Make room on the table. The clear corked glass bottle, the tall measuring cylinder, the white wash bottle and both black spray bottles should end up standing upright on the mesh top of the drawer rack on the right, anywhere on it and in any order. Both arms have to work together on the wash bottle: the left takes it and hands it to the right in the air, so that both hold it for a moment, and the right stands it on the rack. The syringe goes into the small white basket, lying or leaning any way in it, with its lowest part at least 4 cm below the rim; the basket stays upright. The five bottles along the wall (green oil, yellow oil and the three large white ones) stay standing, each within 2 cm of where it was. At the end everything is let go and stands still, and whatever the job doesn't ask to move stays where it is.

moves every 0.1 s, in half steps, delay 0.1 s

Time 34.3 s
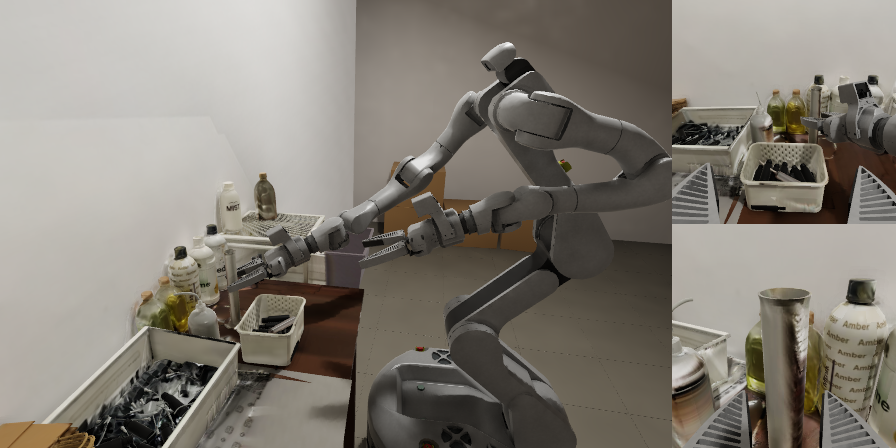C520 R421641515411535471469500595044e571580575 L515604485407536510511503599119e677551466

R496492500500500500480
R495496503500502500493
R496498502500502500493
R496494502498500501493
R496478502
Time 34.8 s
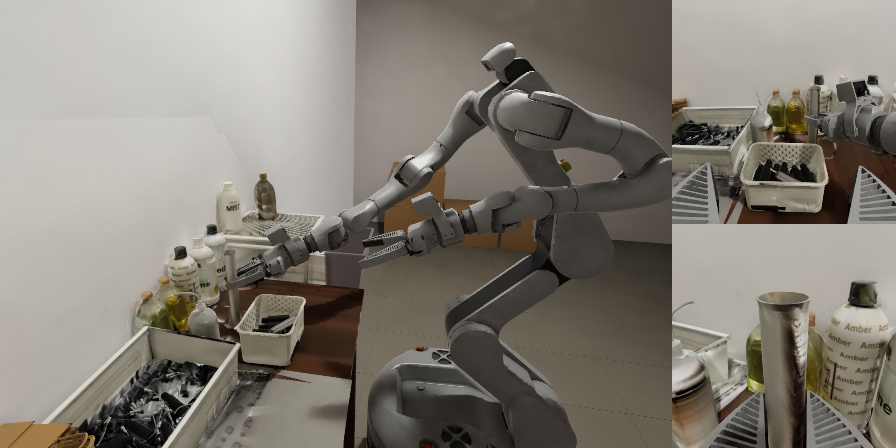C520 R421640515411535471469500595032e570580575 L515604485407536510511503599119e677551466

R498468501
R501450502
R502436504
R504442503
R504460503
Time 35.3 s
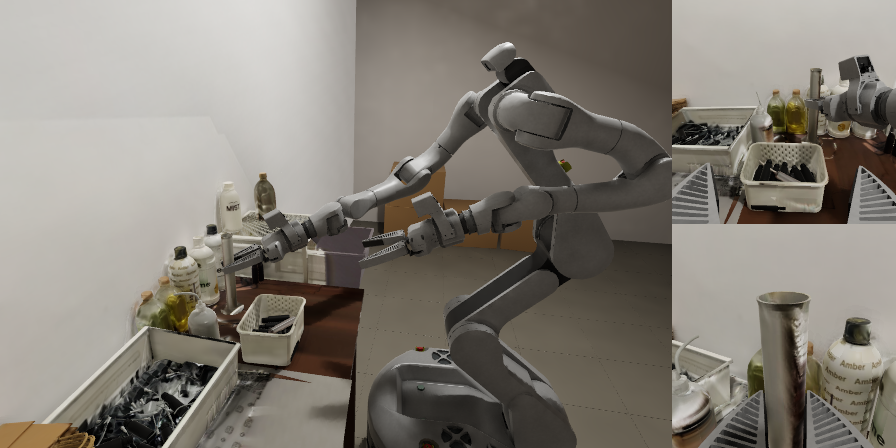C520 R420625515411534471468499595032e570582582 L515604485407536510511503599119e677551466

R504486503
hold
R503506501
R503506501
R503506501
R502506499
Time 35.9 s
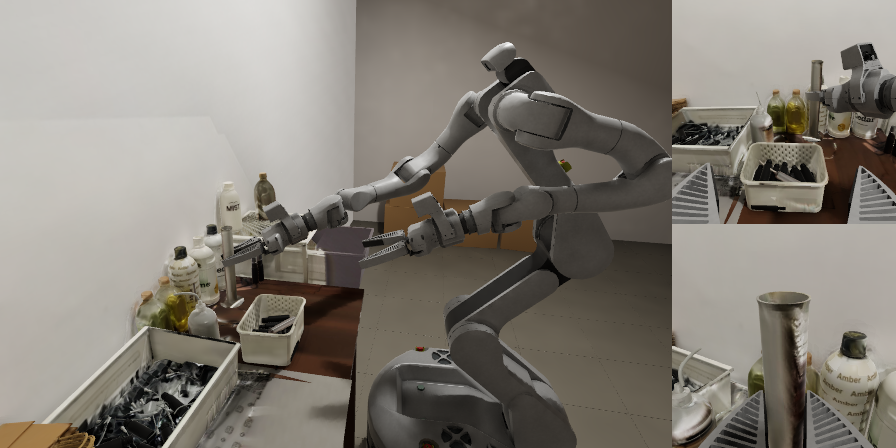C520 R421623515411534471468500595032e570583584 L515604485407536510511503599119e677551466

hold
hold
hold
hold
R501490515500502500506
R502480533
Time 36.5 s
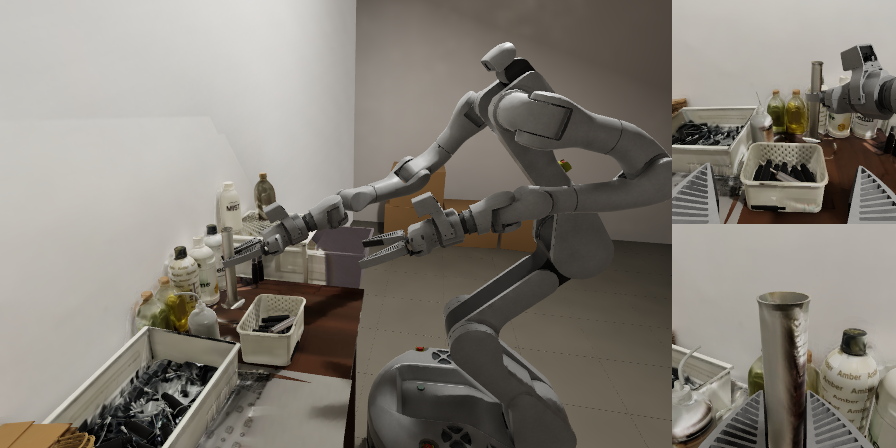C520 R421622516411535471469500595032e571583586 L515604485407536510511503599119e677551466

R501474552
R502472563502502499500
R502468567 Le497498486
R504468566502502499500 Le498496483
R502468567 L485506497
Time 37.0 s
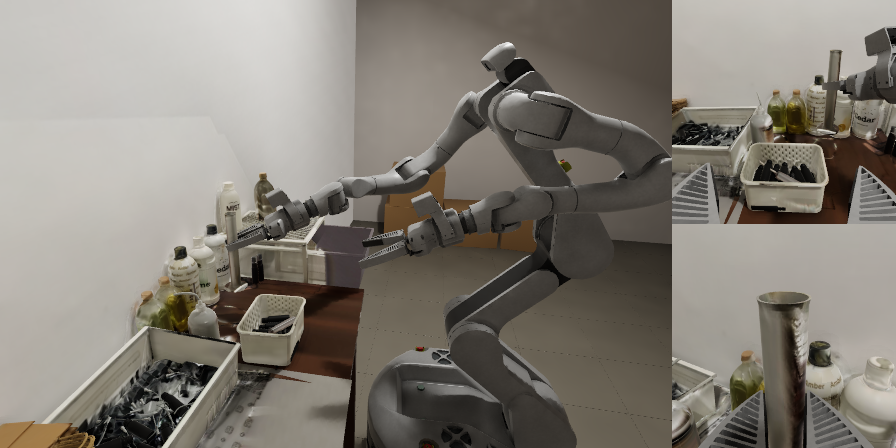C520 R421614530411535472471500596033e572586596 L515604486407536510511503599119e676554465

R503468564501504502500 L468512492500504500500
R503470564 L449520494500506500500
R505472563 L437522493501506502500
R504470566502502499500 L432522492501506502500
R506472565 L431520490501508502500
